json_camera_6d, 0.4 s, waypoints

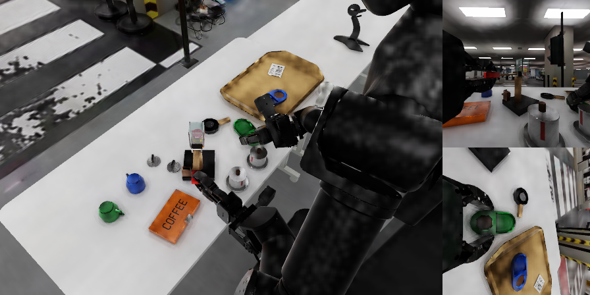R 113 -48 1191, -36 2 93, 84 -42 34, 72. L -69 92 930, -69 -58 43, -1 61 80, 17. Camera 918, 0 -62 -79
{"right": {"position": [0.113, -0.048, 1.191], "rotation": [-0.399, -0.906, -0.140, 0.842, -0.423, 0.336], "gripper": 0.072}, "left": {"position": [-0.069, 0.092, 0.930], "rotation": [0.720, -0.549, 0.424, -0.006, 0.606, 0.795], "gripper": 0.017}}

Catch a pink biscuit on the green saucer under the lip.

{"right": {"position": [0.114, -0.051, 1.189], "rotation": [-0.400, -0.906, -0.141, 0.842, -0.423, 0.336], "gripper": 0.032}, "left": {"position": [-0.069, 0.093, 0.930], "rotation": [0.720, -0.550, 0.424, -0.004, 0.607, 0.795], "gripper": 0.014}}
